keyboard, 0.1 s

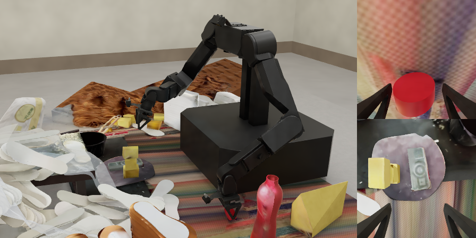R -197 726 1905, -38 92 -9, -20 1 98, 76. L 210 928 1437, 14 99 4, -24 0 97, 73. Camera 962, 0 34 94, 100 0 0

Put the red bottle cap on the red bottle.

L> l1
